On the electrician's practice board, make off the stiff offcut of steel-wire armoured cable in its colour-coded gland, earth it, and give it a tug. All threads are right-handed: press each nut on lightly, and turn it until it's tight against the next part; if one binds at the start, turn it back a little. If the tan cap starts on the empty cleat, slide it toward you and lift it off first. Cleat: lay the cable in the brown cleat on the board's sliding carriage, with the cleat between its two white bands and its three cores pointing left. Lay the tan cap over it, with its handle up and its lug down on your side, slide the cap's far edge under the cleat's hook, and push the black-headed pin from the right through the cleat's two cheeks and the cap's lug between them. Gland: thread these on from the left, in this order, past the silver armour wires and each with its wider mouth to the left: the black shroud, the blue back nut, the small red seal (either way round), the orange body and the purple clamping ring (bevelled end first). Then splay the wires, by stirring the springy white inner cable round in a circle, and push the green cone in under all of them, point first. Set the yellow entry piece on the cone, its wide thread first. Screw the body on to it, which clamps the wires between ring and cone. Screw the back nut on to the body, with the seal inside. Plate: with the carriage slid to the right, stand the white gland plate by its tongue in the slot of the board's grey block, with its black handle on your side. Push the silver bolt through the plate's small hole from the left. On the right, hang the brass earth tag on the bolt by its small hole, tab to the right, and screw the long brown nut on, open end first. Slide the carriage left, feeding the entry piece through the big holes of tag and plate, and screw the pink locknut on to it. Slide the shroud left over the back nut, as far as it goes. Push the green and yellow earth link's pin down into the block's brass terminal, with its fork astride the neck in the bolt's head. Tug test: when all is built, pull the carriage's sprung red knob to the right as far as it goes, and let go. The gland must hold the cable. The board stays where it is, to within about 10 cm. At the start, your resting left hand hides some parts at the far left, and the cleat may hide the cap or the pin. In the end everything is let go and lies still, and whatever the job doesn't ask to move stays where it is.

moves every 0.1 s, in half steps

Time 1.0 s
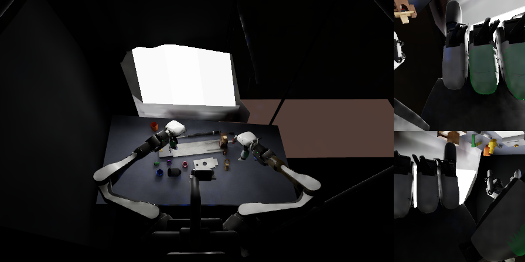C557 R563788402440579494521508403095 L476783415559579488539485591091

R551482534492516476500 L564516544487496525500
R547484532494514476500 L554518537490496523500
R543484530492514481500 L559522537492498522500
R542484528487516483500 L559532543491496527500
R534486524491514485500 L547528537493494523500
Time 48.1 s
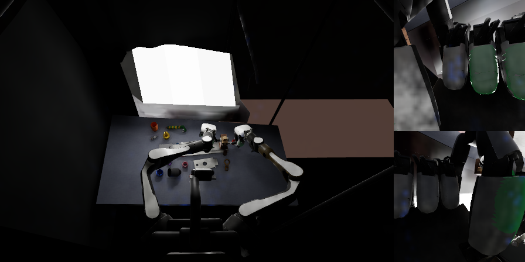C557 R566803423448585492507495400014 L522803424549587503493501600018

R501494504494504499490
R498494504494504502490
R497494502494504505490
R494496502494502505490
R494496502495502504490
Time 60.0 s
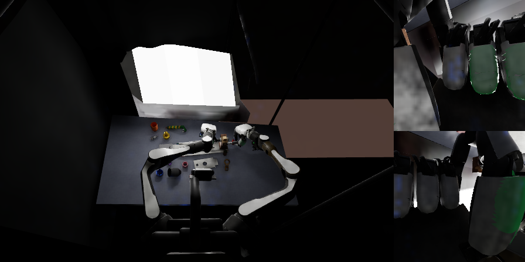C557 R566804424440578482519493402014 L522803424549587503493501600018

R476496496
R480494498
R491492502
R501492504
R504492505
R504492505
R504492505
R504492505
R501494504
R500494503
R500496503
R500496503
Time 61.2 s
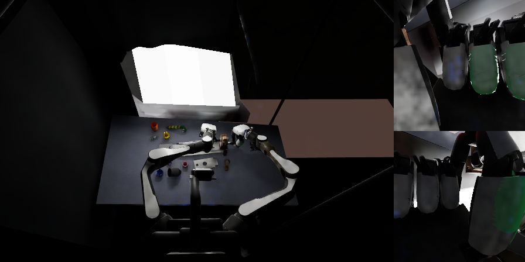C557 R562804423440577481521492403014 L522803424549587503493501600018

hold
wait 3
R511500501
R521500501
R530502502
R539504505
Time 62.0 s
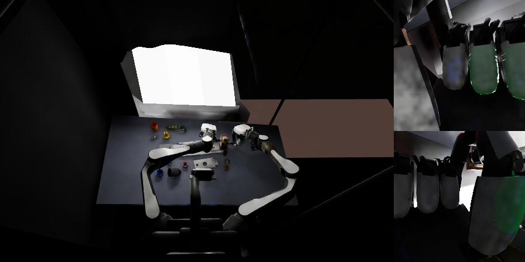C557 R562803423437575480522493403014 L522803424549587503493501600018

R520504500500486503490
R495504494500470510490
R476508488500464513490
R466510486497466512490
R462512484495470514490
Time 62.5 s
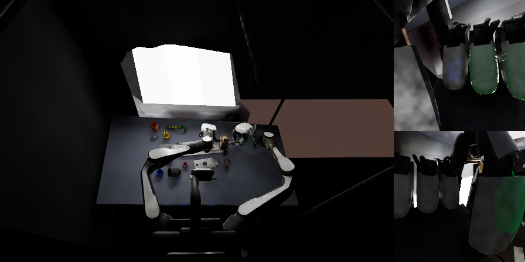C557 R564802424435570471537496407014 L522803424549587503493501600018

R469512486496480508490
R476514488498484504490
R484512489498484504490
R484512489498482504490
R483512491498484504490
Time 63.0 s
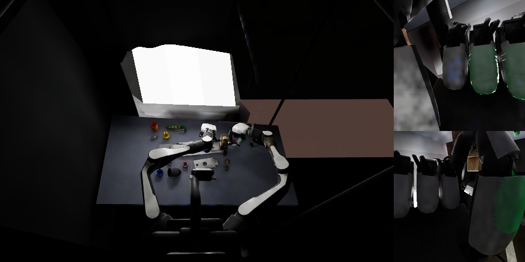C557 R558801422434564460551498414014 L522803424549587503493501600018

R481514492500484503490
R480514490500484503490
R481514492498488501490
R480514490497492500490
R481514489497494500490
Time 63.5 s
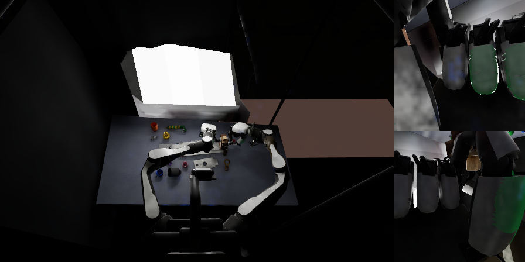C557 R558801422435563457555499416014 L522803424549587503493501600018

R481514489497494500490
R481514489497494500490
R481514489498494501490
R484514489
R485512491
R488512491
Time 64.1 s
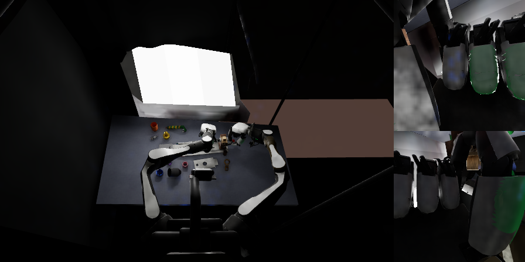C557 R557801422435562457555500417014 L521803424548588503492501600018

R489510493
R489510493 L504500499
R489510493 L504500499
R491510492 L504498499
R491510492 L506500501
R491510492 L506500501
R491510492 L506500501
R492508493 L506500501
R491508495 L506500501
R492508493 L506500501
R492508493 L506500501
R492508493 L506500501
R492508493 L506500501
R492508493 L506500501
R505508496 L506500501
R519508498 L506500501
R532508498 L506500501
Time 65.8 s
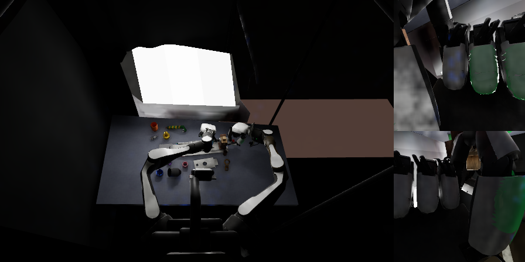C557 R557801422434561456557501417014 L521803424548588503492501600018

R541508501 L504500499
R538508501499500493490
R536504505501512502490
R537500509501524512490
R543500510498532517490
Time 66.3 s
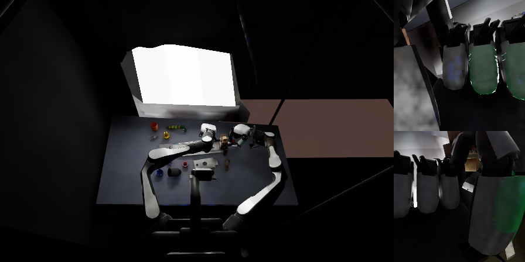C557 R558803421427553457553504415014 L522804424549587503492501600018

R549498510498534517490
R551496511499534516490
R553494512501534514490
R553492512501532514490
R551490516499532516490
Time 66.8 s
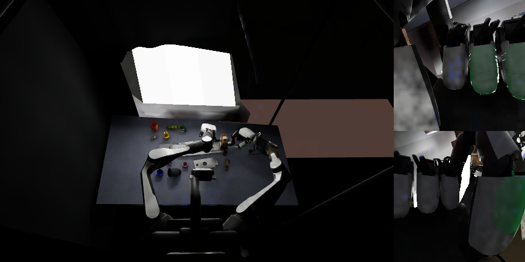C557 R560804420410535473532509406014 L522804424549587503493501600018

R539488515501522507490
R529486515503514498490
R529484518504510492490
R532484518504508492490
R533484520505508494490
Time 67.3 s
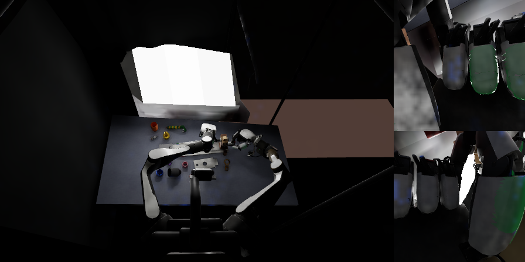C557 R560805420408532477527509404014 L522803424549587503493501600018

R533484520505508494490
R533484520505508494490
R533484520505508494490
R528486516505506494490
R525488516504506495490
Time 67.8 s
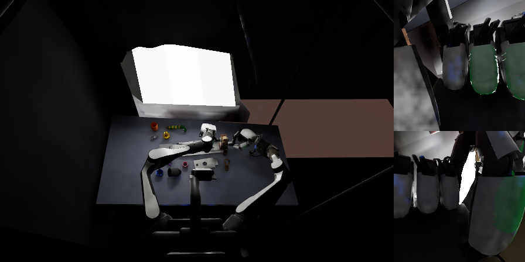C557 R561804420408533478527509404014 L522803424549587503493501600018

R518490514503506498490
R511494507
hold
R496504495
R496504495
R496504495
R495504496
R495504496
R498504497
R498502497
hold
R516506488499502486491
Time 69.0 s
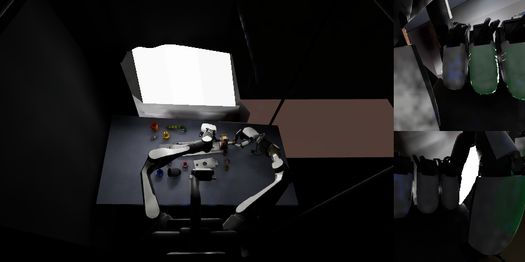C557 R564803422409536482523510403013 L522803424549587503493501600018

R534512479499508473491
R542512470497510467491
R544510466495512468491
R541514465495512468491
R539518462495512468491
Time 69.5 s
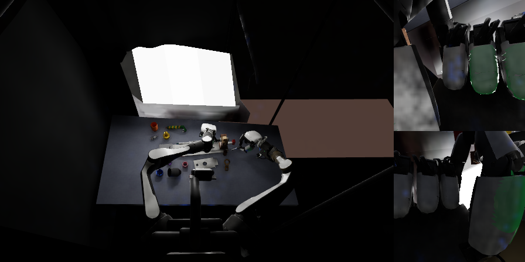C557 R573808417421560489517505402013 L522803424549587503493501600018

R530526464495512468491
R524530466497512470491
R510520477495508484491
R503520488495504496491
R505526496
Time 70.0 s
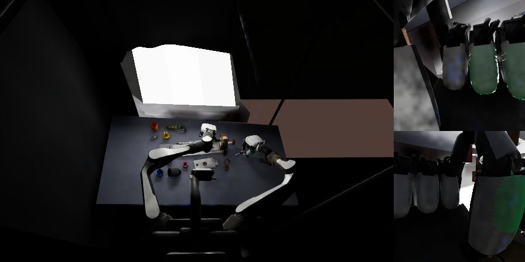C557 R578814412432573493510500401013 L522803424549587503493501600018

R503520498
R500524497
R502522499
R504524499
R500518497
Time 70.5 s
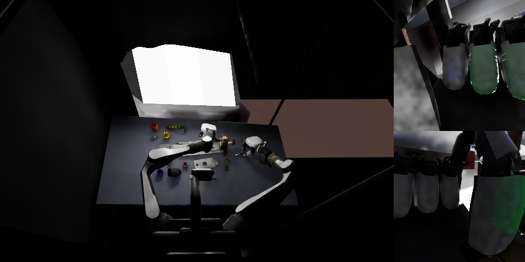C557 R579817413431572494510501401013 L522803424549587503493501600018

R499518496
R501520494
R502524493
R502528493
R501526492
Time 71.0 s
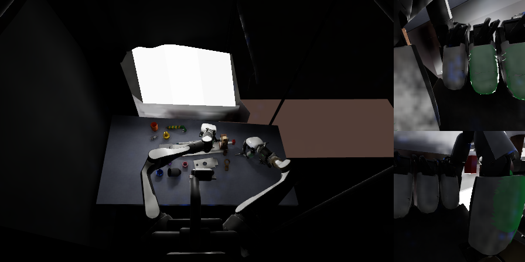C557 R580819413431572495509502400011 L522803424549587503493501600018

R498520491
R498514491
R498512491
R498512491
R498512491
R499510493
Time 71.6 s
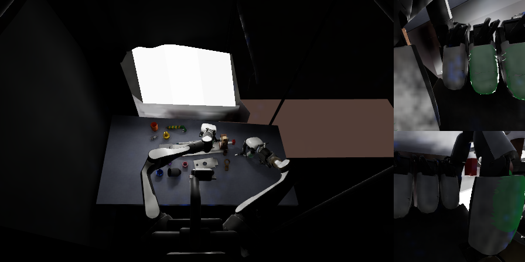C557 R580821413431572495510502400011 L522803424549587503493501600018

R499508493
R500504497
R500502497
R500502497
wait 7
R499504498500498500514
R500506497500500500505
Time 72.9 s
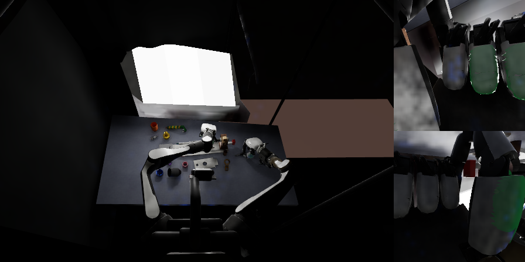C557 R580821413431572494511502401011 L522803424549587503493501600018

R500504500500500500526
R498502501501500502523
R495498504501500502519
R495498504500500503512
R495498504500500503508
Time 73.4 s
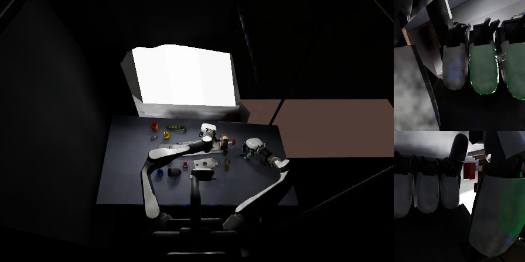C557 R581822412432573493511501401028 L522803424549587503493501600018

R497498502501500502506
R496498501501500502505
R496498501501500502505
R496498501500500503505
R497498500500500503505
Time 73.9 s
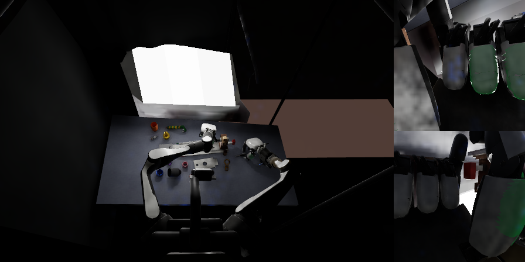C557 R581822413432573493511501401029 L522803424549587503493501600018

R497500500
hold
hold
R496500498500494497500
R496502495502486493500
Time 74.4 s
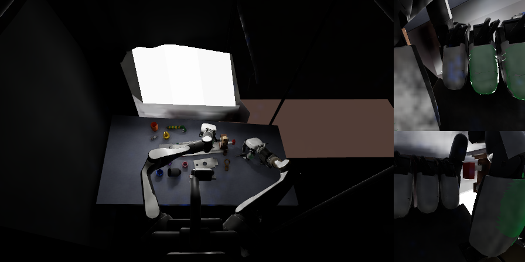C557 R581822412432573493512501401030 L522803424549587503493501600018

R495502494501482492500
R497502492501482492500
R498502494501488494468
R500502497500496497468
R501502502500500497479
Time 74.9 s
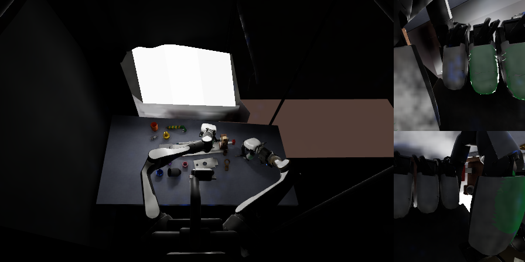C557 R579822411436576486523501403015 L522803424549587503493501600018

R502498503502500499489
R502500503502500499489
R502500503502500499489
R502498503
R502498503
R502500503
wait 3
R491466517506500505490
R482434532516498511490
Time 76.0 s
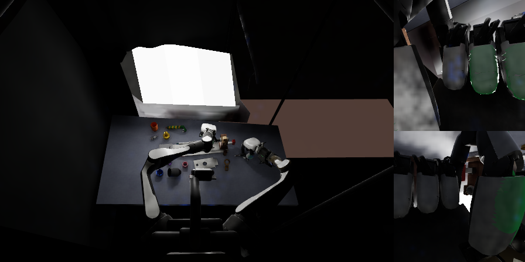C557 R578821412436576486524502403014 L522803424549587503493501600018

R471412548521498517490
R470404559523498517490
R459414557522498516490
R448424550524498514490
R461450531516500511490
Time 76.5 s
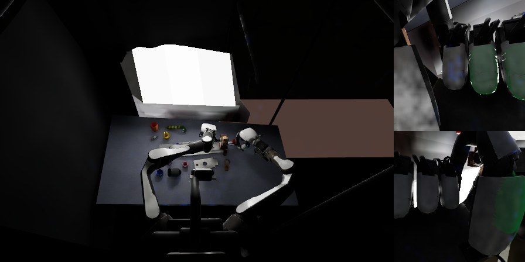C557 R567805423429570496526521406014 L522803424549587503493501600018

R475472510506502508490
R494486502
R501486502
R505484504
R508484504
